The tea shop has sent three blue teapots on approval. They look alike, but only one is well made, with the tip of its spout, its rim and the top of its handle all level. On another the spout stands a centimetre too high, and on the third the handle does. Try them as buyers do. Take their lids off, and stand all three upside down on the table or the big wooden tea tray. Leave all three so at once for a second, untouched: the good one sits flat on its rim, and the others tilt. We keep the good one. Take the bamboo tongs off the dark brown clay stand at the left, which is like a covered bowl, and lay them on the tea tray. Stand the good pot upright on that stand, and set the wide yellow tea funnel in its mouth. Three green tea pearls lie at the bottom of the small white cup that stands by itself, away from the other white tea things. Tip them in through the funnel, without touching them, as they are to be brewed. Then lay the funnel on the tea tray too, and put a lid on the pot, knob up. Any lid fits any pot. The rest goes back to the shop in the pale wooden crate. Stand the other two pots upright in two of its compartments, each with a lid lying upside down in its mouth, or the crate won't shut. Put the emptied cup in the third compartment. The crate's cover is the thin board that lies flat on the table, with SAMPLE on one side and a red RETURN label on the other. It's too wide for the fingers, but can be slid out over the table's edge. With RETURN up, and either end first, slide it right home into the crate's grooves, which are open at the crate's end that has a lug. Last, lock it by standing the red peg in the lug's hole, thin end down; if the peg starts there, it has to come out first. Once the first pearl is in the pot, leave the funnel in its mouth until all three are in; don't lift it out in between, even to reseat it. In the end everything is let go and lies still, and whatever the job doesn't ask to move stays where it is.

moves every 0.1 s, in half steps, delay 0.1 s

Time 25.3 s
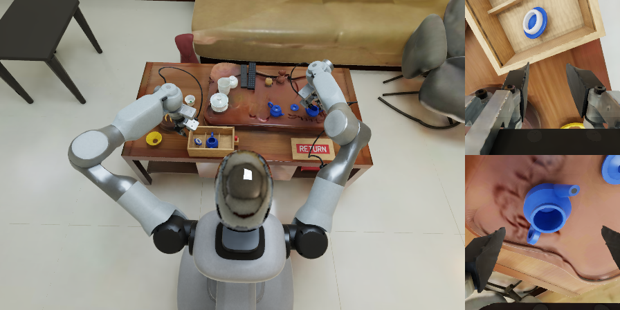C562 R605766460524594524435497576085e590668356 L446767418505599510458511410034e391671338

R498504496498494494500e506504500
Re508506500
R496504500
R500506498
R500504498
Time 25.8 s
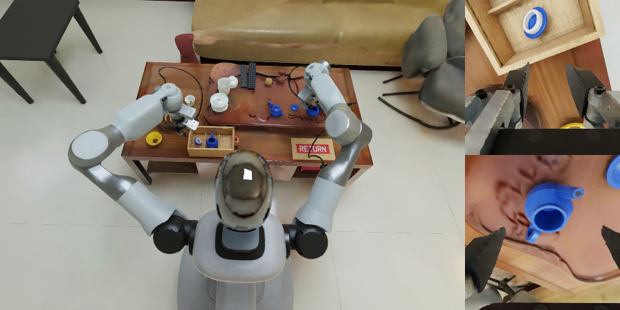C562 R605766459526593524432500573085e591668356 L446767418505599510458511410034e391671338

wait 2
R508526504500500500500
R514546507498502502500
R512540503
R510530508
R508528510
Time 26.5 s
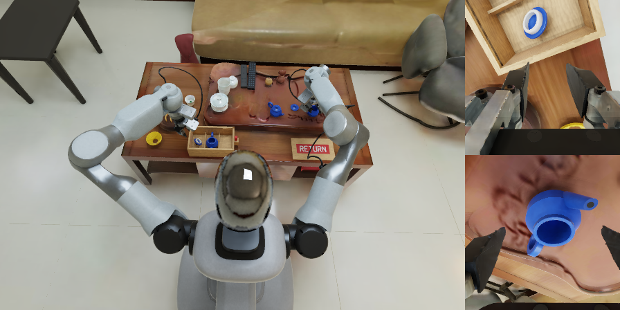C562 R607773460526594523433500574085e591672358 L446767418505599510458511410034e391671338

R508532506
R508524506
R506512506
R504510506e508514504
R502512506e508516504
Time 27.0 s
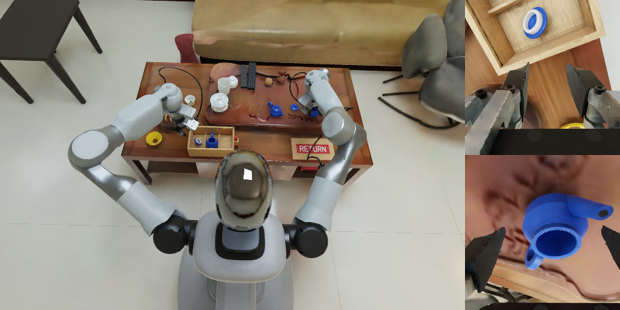C562 R609778462526594523433500574085e591676360 L446767418505599510458511410034e391671338

R502514504
R504510504
R504508504
R502510504
R504510504
